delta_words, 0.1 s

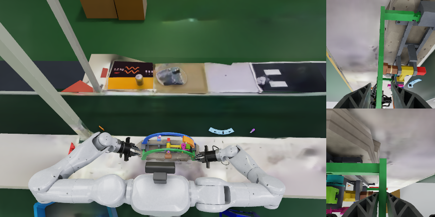R 174 1230 387, -87 50 2, -2 0 -100, 7. L -167 1123 395, 71 70 -1, -2 4 100, 22. Camera 1317, -2 85 53, 100 2 0

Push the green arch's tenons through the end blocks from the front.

R right 0 close 7 L left 10 down 19 near 2 tipaway 1 cw 1 tipleft 5 open 1
